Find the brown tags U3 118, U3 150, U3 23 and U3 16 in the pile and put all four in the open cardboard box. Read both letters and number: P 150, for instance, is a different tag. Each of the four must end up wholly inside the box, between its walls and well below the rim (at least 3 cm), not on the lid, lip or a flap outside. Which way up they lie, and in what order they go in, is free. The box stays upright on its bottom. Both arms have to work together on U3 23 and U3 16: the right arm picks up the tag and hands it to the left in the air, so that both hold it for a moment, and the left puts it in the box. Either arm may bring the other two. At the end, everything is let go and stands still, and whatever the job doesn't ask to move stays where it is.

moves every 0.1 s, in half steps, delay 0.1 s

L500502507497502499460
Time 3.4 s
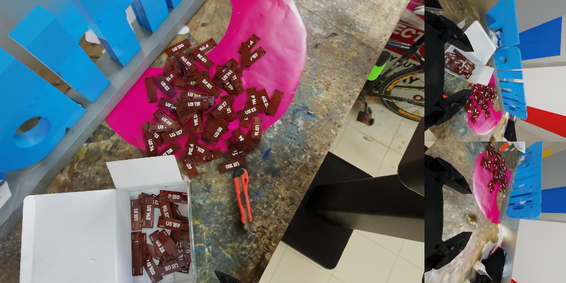C577 R609647405419557515518500598103e684628316 L489613222451556566582504558104e581625179

L501506513496506498460
L502516541486518492460
L501526563478526488460
L503536589467536485472
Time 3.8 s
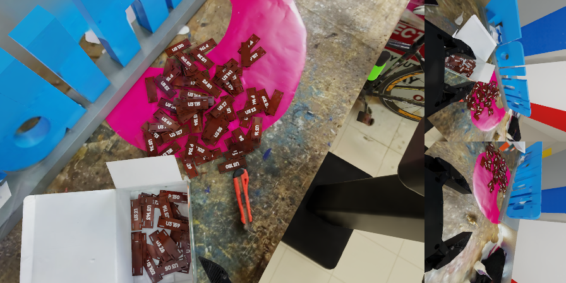C577 R609647405419557515518500598103e684628316 L489615228458562566586504551062e576621176

L505542607462544484483e366402446
L507544615457550487493e340388469
L502544609454548491500
L501542612455550495500
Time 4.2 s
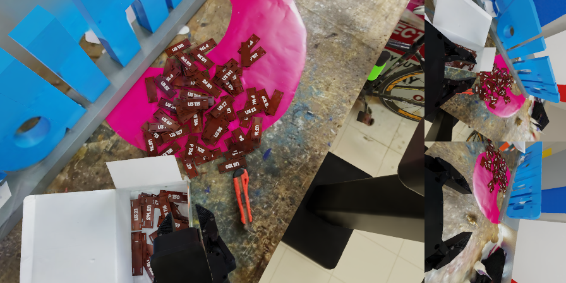C577 R609647405419557515518500598103e684628316 L491625249485582555598503522041e551604168

L494534609453548500500
L485534605452548506500e340400617
L480546616444554511500e340418659
L469574618433564518500e343420688
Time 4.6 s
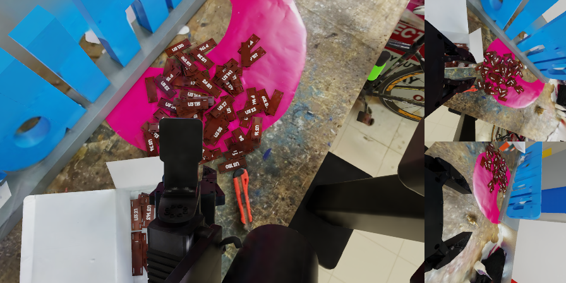C577 R609647405419557515518500598103e684628316 L493633267501592540600501496040e526591178

L459600624421576525500e348416718
L442626611413586537500e362414730
L425648595404592550500e380416740
L406664558399596562500e405424723
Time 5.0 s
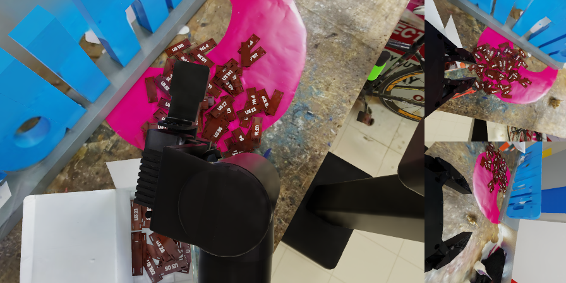C577 R609647405419557515518500598103e684628316 L493644282508596526597499474040e513590195

L391672522402598570500e431438702
L383668485412590571500e457460660
L386656460427578564500e480486616
L417618457452552541500e496508566
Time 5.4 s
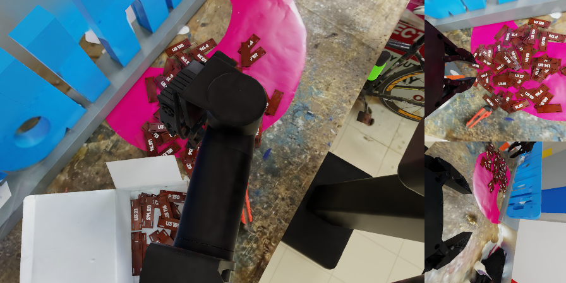C577 R609647405419557515518500598103e684628316 L481671288480597487574506433040e504586219

L464578468479520515500
L480538491495506508500
L498526492
L499510498
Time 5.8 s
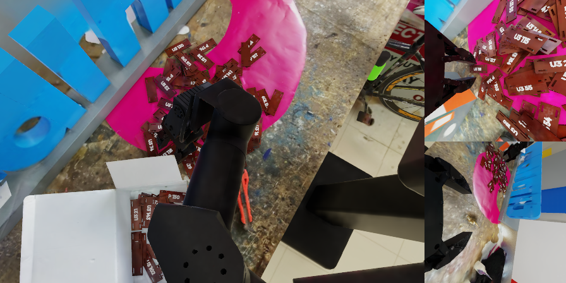C577 R609647405419557515518500598103e684628316 L473685283464591477561504421040e504589226

hold
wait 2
L498500501
L497502502
L497502502
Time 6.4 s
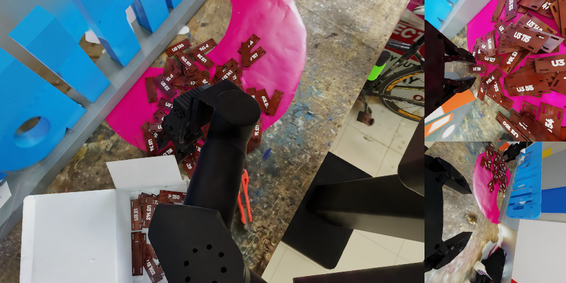C577 R609647405419557515518500598103e684628316 L472686283464590477561504421040e504589226

L497504502
hold
L498502501
L498502501
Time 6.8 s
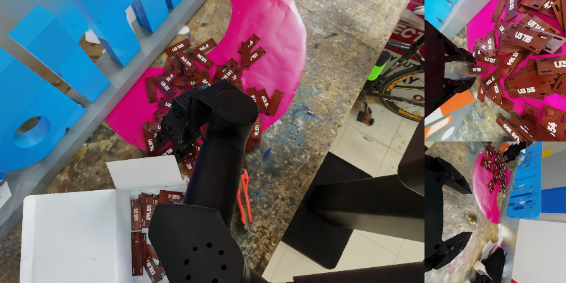C577 R609647405419557515518500598103e684628316 L471686283464590477560504420040e504589227

L497502502
L497504502
hold
L500502500
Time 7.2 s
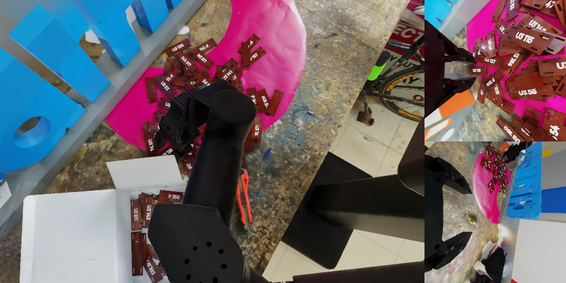C577 R609647405419557515518500598103e684628316 L471687283464590477560504420040e504590227

L500504500
L500504500
L500504500
L500504500
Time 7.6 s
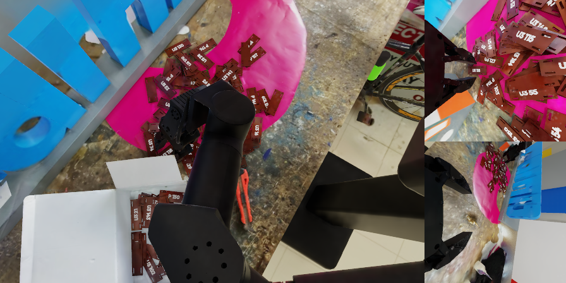C577 R609647405419557515518500598103e684628316 L470688283464590477560504420040e504590227

L500506500
L500506500
L500504500
L500504500
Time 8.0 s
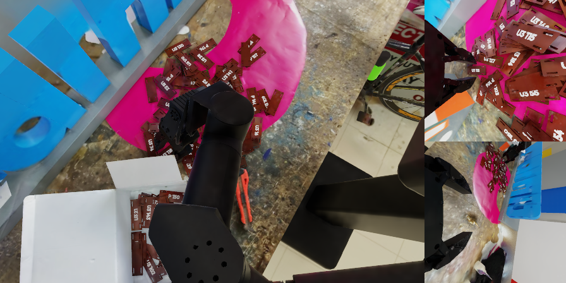C577 R609647405419557515518500598103e684628316 L470689283464590477560504420040e505591227

L500504500
L500504500
L500504500
L500504500
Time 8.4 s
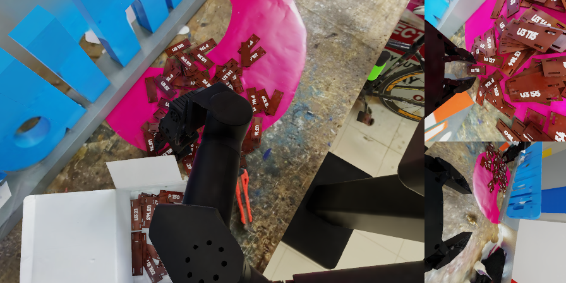C577 R609647405419557515518500598103e684628316 L470689282464590477561504420040e505591227

L500506500
L500500500
L500500500
hold
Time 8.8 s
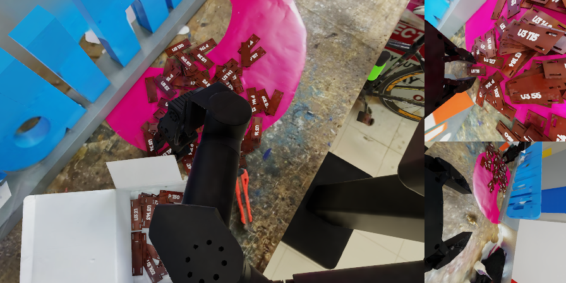C577 R609647405419557515518500598103e684628316 L469689283464590477560504420040e505591227

hold
L502500499500500500460
L502498499500500500460
L502500499500500500471
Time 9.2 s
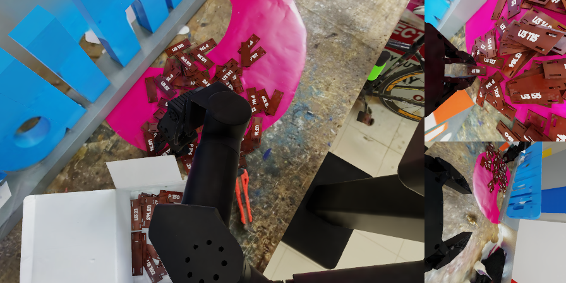C577 R609647405419557515518500598103e684628316 L469689283464590477561504421029e505591227

L502500499500500500474
L502500499500500500474
L502500499500500500474
R496502493499498498460 L504496500
R490504487500494496460 L506490501
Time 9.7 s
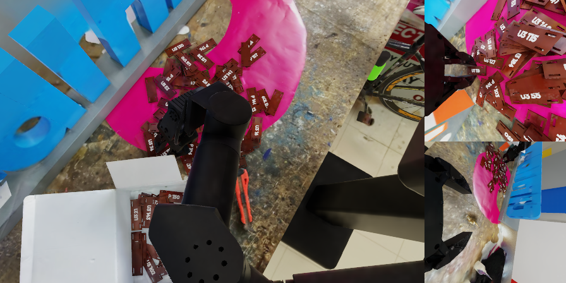C577 R609647405419557515518500598100e685627317 L469689283463590477560504420027e504590227

R471510461498482489460 L513464506
R456518436498472485460e550460528 L518440515
R439524408500462477471e560448548 L527408528504504500490
R434534388500454469482 L534388533505506497490
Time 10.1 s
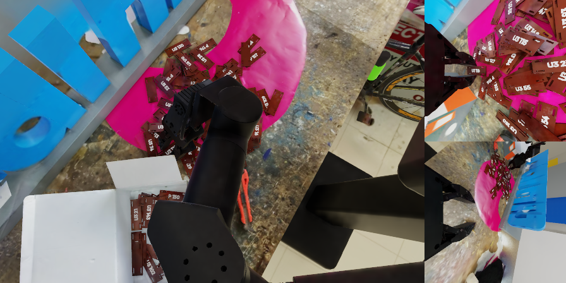C577 R602649397423564504504499600053e689623322 L474682284465591477560503420027e504587227

R422532381501450471491 L535370535506506499490
R421530382504450472500 L537364538507508500490
R419528380507448472500 L535364530509508499490
R418526382509448473500 L531366516509508499490
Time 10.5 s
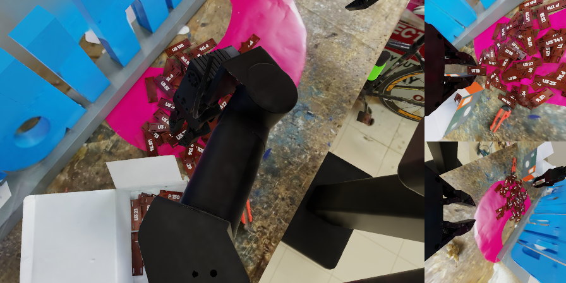C577 R585657371444581480467500594040e690616346 L485655290467593481556503417027e502574223

R419526383513448476500 L516386476506508499490
R418524386517446478500 L504406446506508499490
R418522389518446480500 L483438407508504498490
R412522387522444479500e250488609 L468462383507504496490e555482344
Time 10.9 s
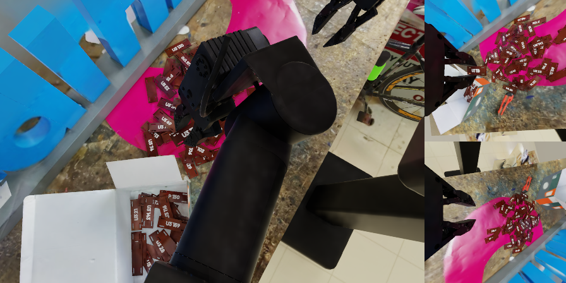C577 R572663351463589472442501581040e672613374 L488638283469594486550504414027e505566211

R403526381530440477500e221480577 L462486366507502496490e575502339
R395532375533430477500e199474537 L458492366506502499490
R424522411533448482500e273496501 L472498416
R421524410540446485500e274504453 L473518425503498498490
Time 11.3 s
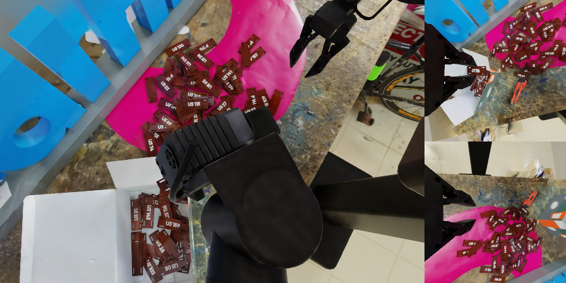C577 R559666333480594471422502563040e636614382 L482636259472595490546505411027e518567182

R419536383541440482500e263484427 L468540407505506497490
R412540369542436484500e267464408 L467568384504500495490
R416534394535446492500 L470586390504500495490
R438542433523466495500 L476598395503502493490
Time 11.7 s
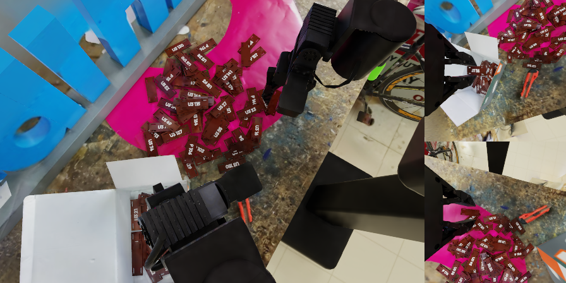C577 R541674309498600493403500526040e597613368 L476649240474596496540507409027e532573168

R457552449515476498500 L476602395500502493490
R480558475509488499500 L482604413500502493490e515494491
R497556488e499516479 L487604428500500496490e497490502
R505540497e502508492 L497596450497502495490
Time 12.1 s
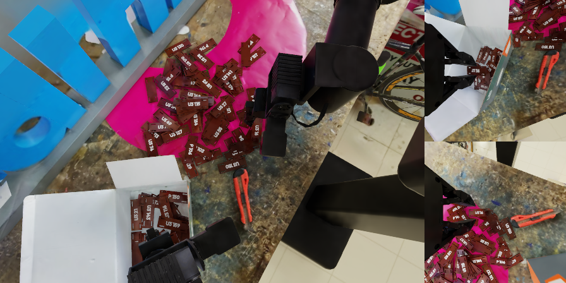C577 R535683303499600500401499515040e588613358 L471666225476597500539509408027e538574165

R502520499 L504582472497502495490
R501508497 L501548490
R502504496 L501524494
R502502496 L496508498
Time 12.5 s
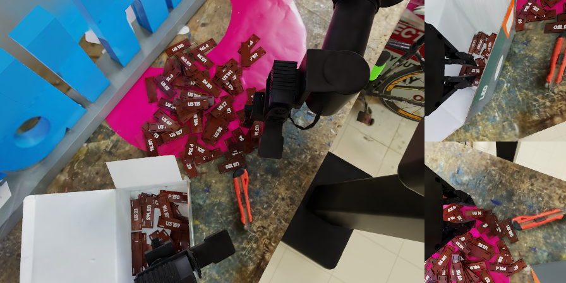C577 R535687303499600500401499515040e588614357 L472680221479598499538507408027e535574166

L496502498
L494498499
L496498500
L496498500
L494498499
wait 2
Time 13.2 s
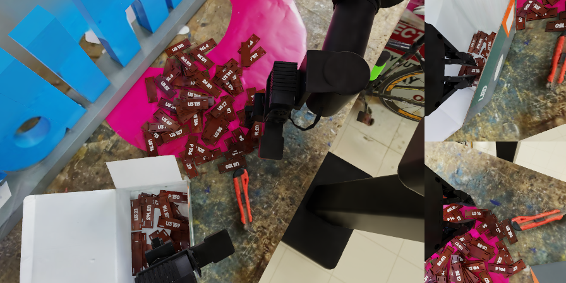C577 R536687302500600500401500515040e588614357 L471681220479598499538507408027e535574167

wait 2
R499500503 L500500500500500500516
R499502503 L500500500500500500516
R500504504 L500500500500500500514
R501504506 L500500500500500500506
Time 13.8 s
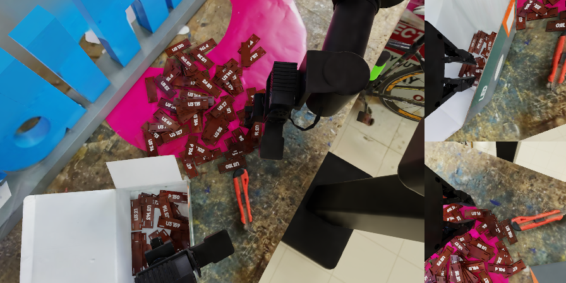C577 R536688302500600500401500515040e588614357 L471681220478598498538507408040e535574167

R500502504
R498502504
R499502506
R499502506
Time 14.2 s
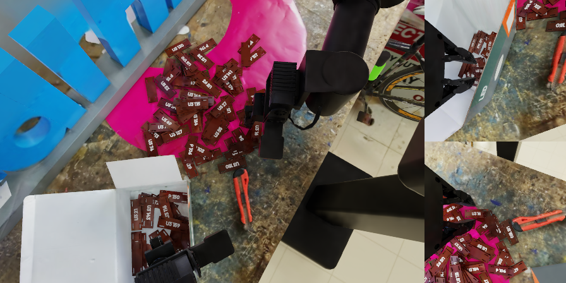C577 R536688303500600500401500515040e589614358 L471681220478598498538507408042e535574167

R499504506
R499502503
R500502504
R499502503
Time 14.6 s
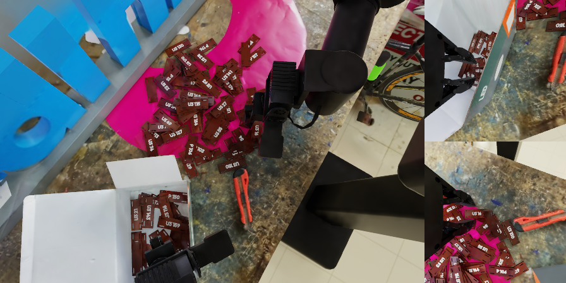C577 R536689303500600500401500515040e589615358 L471681220478598498538507408042e535574167

R499504503
R498504501
R498504501
R498504501
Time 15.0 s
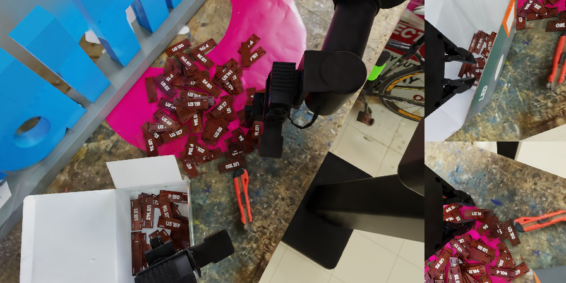C577 R536690304500600500401500515040e590615358 L471681220478598498538507408042e535574167

R498504501
R498504501
R500500500
hold
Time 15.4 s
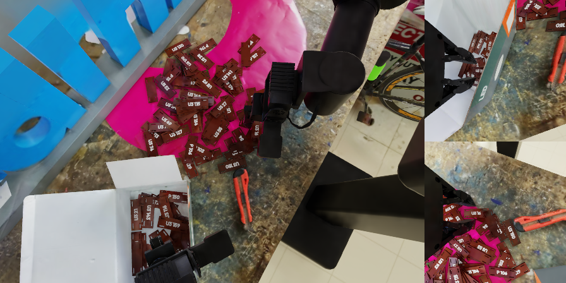C577 R536690304499600500401499515040e590615358 L471681220478598498538507408042e535574167

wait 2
R500500500500500500461
R500498500500500500461
R504500500499500498470
R504500500499500498474
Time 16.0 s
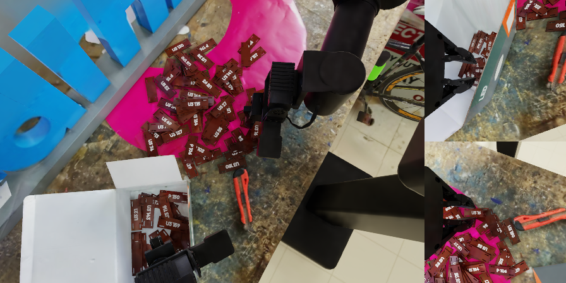C577 R535690303499600500401499515027e590615357 L471681220478598498538507408042e535574167

R503500501500500500474
R501502502500500500474
hold
hold
